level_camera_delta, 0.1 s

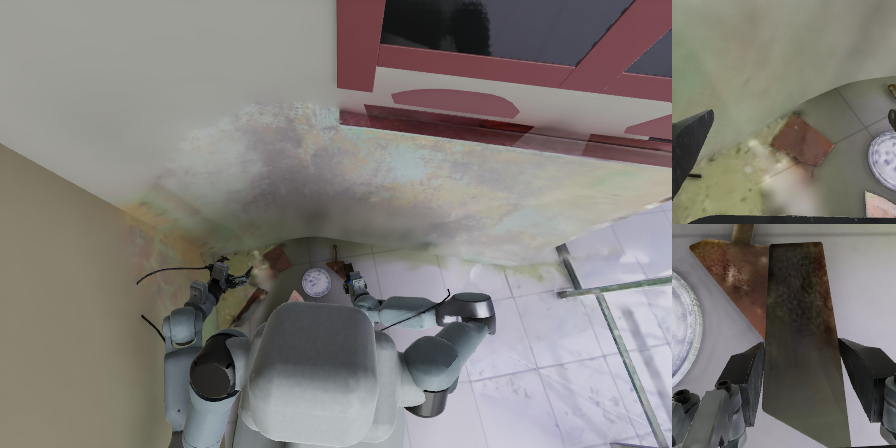R 79 1371 231, -12 86 49, 98 1 22, 47. L -333 1075 245, 27 61 74, 94 -2 -33, 101. Camera 1433, 1 94 34, 100 -1 0

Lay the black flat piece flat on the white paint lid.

R434503495500478502493
